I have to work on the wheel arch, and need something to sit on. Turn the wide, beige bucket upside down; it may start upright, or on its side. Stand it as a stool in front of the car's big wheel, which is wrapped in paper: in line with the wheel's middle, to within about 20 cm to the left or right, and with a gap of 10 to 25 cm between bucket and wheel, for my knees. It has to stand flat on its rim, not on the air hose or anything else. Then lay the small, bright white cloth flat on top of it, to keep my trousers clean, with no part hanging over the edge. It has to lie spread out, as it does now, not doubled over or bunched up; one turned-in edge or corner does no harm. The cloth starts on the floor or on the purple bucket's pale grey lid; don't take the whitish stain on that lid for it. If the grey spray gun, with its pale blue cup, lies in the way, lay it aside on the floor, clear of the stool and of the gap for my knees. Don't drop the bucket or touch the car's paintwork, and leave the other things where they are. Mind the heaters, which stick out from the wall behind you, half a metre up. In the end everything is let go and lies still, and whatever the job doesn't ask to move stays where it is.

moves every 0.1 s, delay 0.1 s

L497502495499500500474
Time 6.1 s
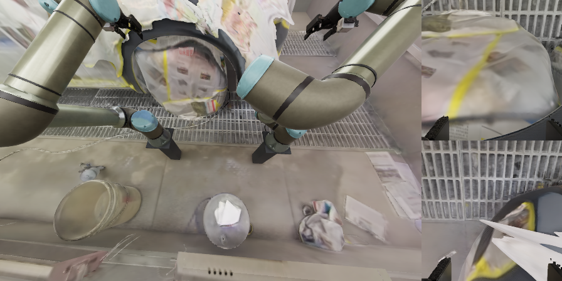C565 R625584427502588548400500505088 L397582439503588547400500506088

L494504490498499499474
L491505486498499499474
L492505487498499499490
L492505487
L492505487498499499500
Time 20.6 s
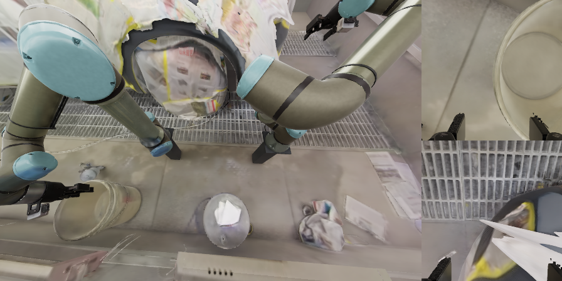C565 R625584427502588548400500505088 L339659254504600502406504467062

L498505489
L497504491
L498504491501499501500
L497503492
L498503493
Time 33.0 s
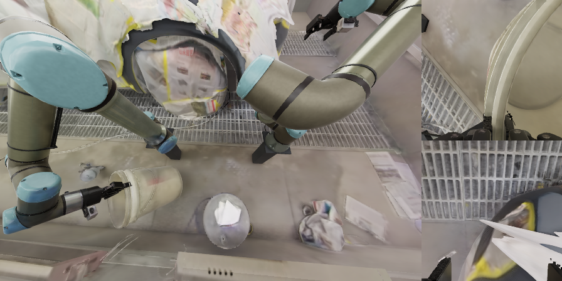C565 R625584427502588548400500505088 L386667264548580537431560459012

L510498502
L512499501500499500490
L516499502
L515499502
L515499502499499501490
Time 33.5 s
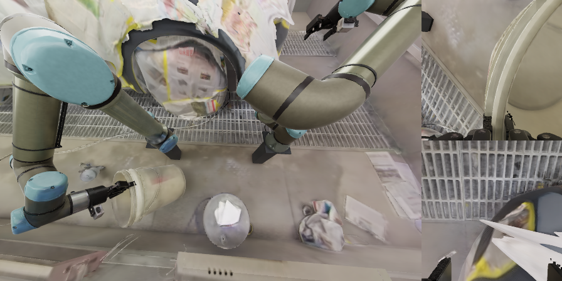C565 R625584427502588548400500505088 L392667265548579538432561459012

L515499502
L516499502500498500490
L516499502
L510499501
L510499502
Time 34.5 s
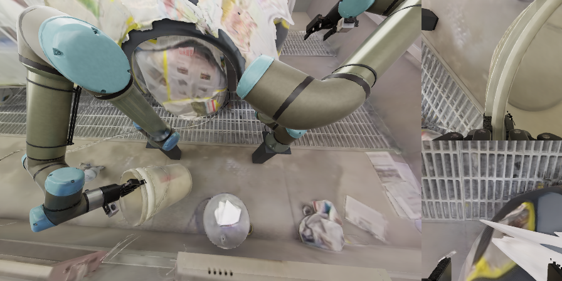C565 R625584427502588548400500505088 L406666267547579539433560457012

L516499502
L516499502
L510499501
L509500502
L511500502500499501490
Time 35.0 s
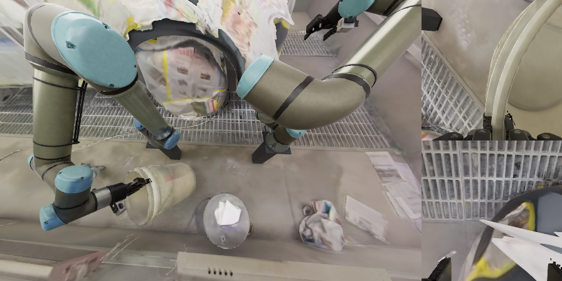C565 R625584427502588548400500505088 L412666268546579540434561456012

L516499503
L516499503
L515499504500499500490
L515499503
L515499503
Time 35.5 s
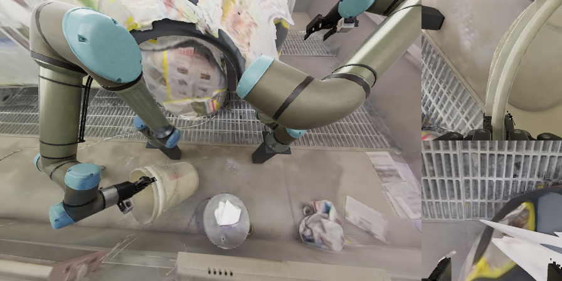C565 R625584427502588548400500505088 L419666270545579541434561455012

L516499503
L510500502
L510499502
L511500503499499500490
L515499505
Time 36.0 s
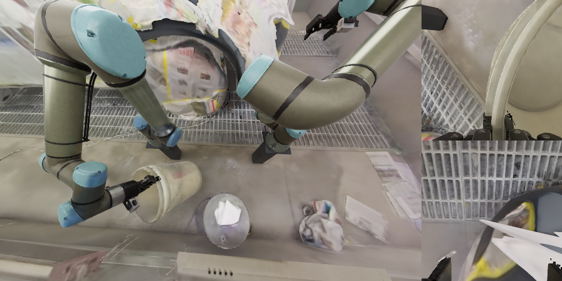C565 R625584427502588548400500505088 L425666272545579541435561455012

L515500504
L515499505
L515499504500499501490
L515499505
L515499504
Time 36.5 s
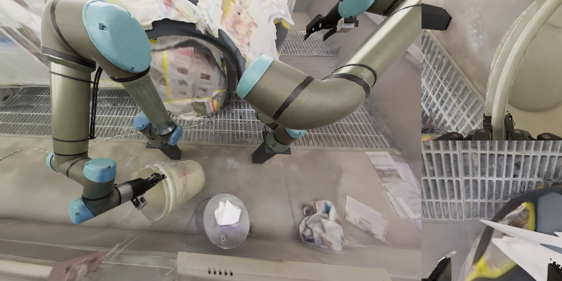C565 R625584427502588548400500505088 L432666274545579541435561454012

L510500502
L509499503
L511500504
L515499506
L515500505
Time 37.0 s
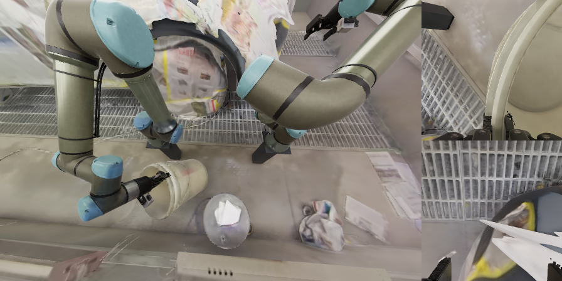C565 R625584427502588548400500505088 L438666276544579542435560453012

L514499506500499500490
L515499506
L515499506
L515500506
L509500503
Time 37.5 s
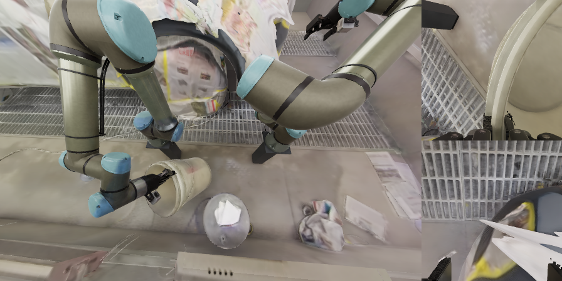C565 R625584427502588548400500505088 L445666279544579542436561453012

L509499503
L510499505
L514499507
L514500507499499500490
L514499506
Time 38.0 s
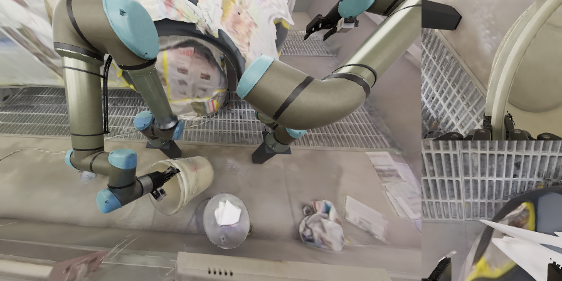C565 R625584427502588548400500505088 L450666282544579542436561453012

L515499507
L514499507
L514500507
L509500504
L509499505
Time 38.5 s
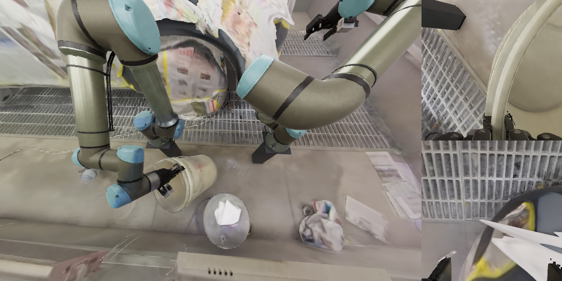C565 R625584427502588548400500505088 L456666285544579542437561452012

L510499506
L514499508
L514500508500499500490
L514499508
L513499508
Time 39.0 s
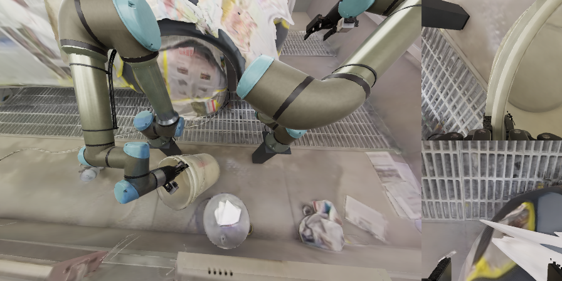C565 R625584427502588548400500505088 L462666289543579543437561451012

L513499508
L513500508
L509500505
L509500505
L510499506
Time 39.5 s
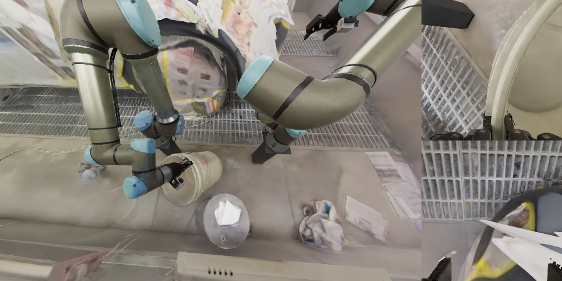C565 R625584427502588548400500505088 L467666292543579543437561451012

L514499509
L513499509
L513500509
L513499509
L513499509500500500490
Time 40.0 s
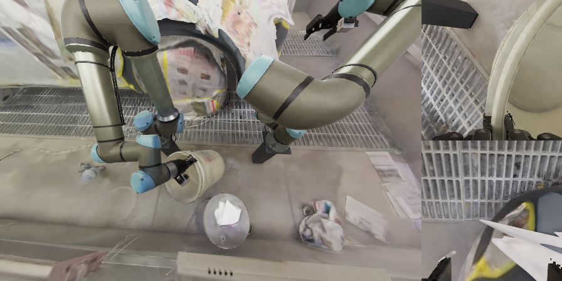C565 R625584427502588548400500505088 L473666296543579543437561451012

L513499509
L509500505
L509500505
L509500506
L512501510500500499490
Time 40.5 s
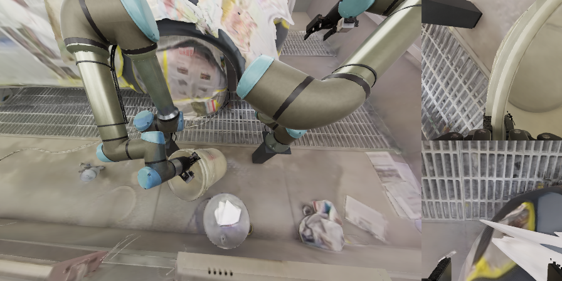C565 R625584427502588548400500505088 L477667300543579543437561451012

L512500510
L513500510
L513500510
L513501509
L512501510
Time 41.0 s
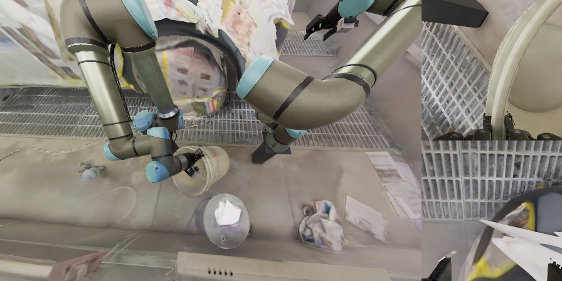C565 R625584427502588548400500505088 L483667305544579544438561451012

L508500506
L508500507
L509500506500500500490
L513501510
L512501510
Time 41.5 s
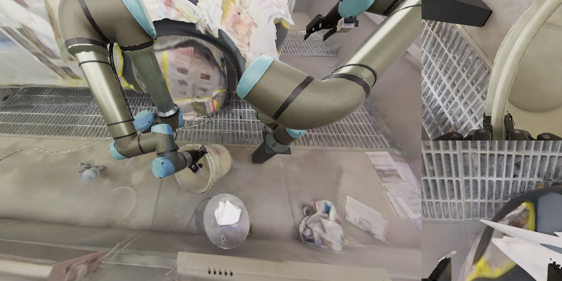C565 R625584427502588548400500505088 L487667309543579544438561451012

L512501511
L512501510
L513501510
L513501510500500499490
L508501507
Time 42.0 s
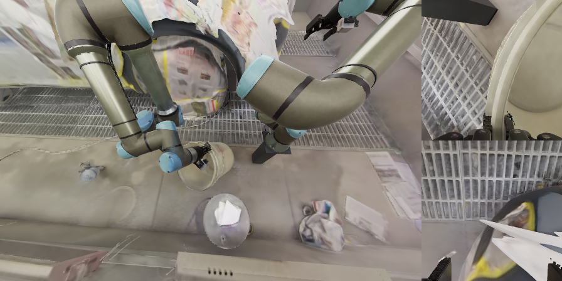C565 R625584427502588548400500505088 L493668314543579544438562451012

L508501507
L508501508
L512501511
L512501511
L512501511
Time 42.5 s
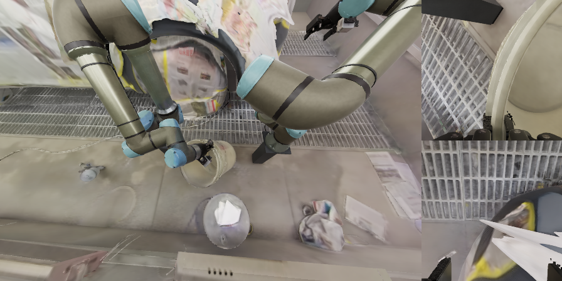C565 R625584427502588548400500505088 L497669318544578544439562451012

L512501511
L512501510
L512501511
L507501507
L507501507
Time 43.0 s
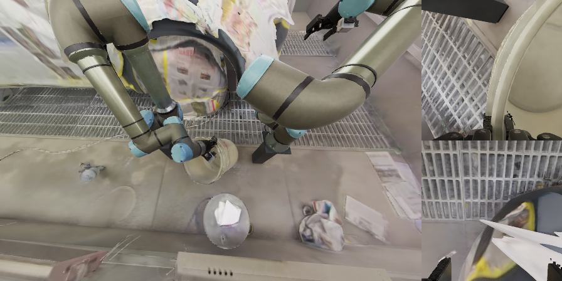C565 R625584427502588548400500505088 L502670324544578544439562451012

L509501507
L512501512501500500490
L512501512
L511500511
L512500510
